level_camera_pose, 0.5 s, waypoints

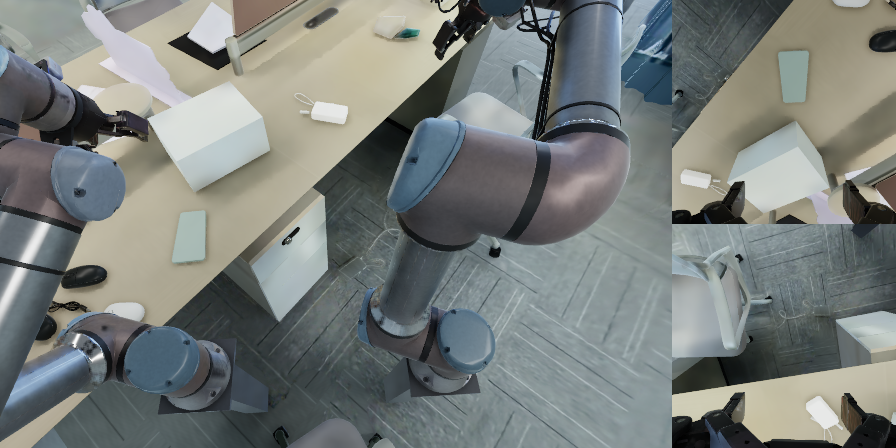R 276 518 792, -10 96 26, -81 8 -59, 88. L -410 503 489, -1 87 49, -100 2 -6, 88. Camera 928, 0 86 51, 100 0 0
R569630448490596526419508441088 L397626372499587549400502494088

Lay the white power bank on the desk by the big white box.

R540666485492599511447506415088
